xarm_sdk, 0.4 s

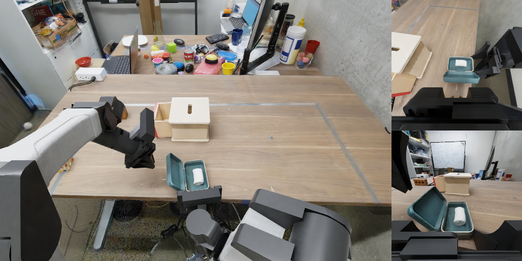R 319 31 10, 98 14 -15, 15 -99 1, 70. L 358 173 104, 13 -67 -73, -98 -19 0, 15. Camera 13 24 621, 69 2 -73, 2 -100 -1
right.set_servo_cartesian([319.0, 30.7, 9.9, 174.6, -81.5, 13.9])
right.set_gripper_position(808)
left.set_servo_cartesian([358.4, 173.0, 103.8, 179.9, -43.1, -78.7])
left.set_gripper_position(168)

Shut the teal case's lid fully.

right.set_servo_cartesian([319.1, 30.7, 9.9, 175.3, -81.6, 13.2])
right.set_gripper_position(341)
left.set_servo_cartesian([366.1, 147.7, 78.4, 182.2, -46.0, -82.8])
left.set_gripper_position(231)
